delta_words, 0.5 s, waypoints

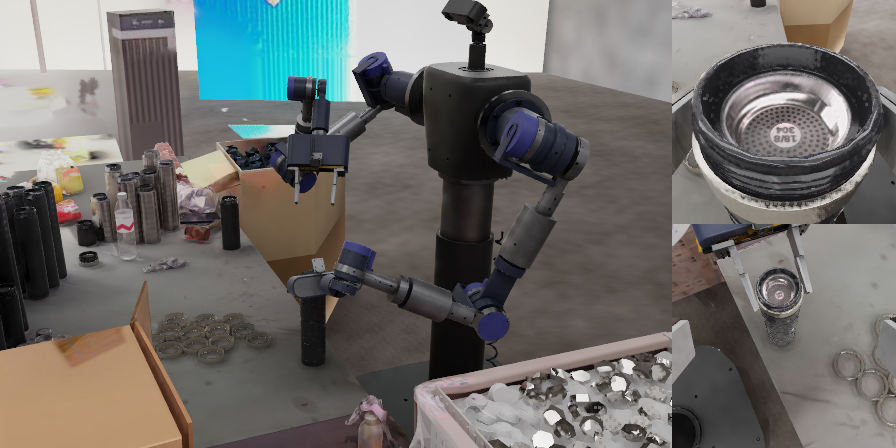R -53 574 1758, -6 79 -62, -100 -1 9, 83. L -58 751 1647, -24 36 90, 97 -1 26, 68. Camera 974, 0 34 94, 100 0 0

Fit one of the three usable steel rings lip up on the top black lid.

R right 3 tipaway 0 open 1 L down 2 tipaway 0 open 19
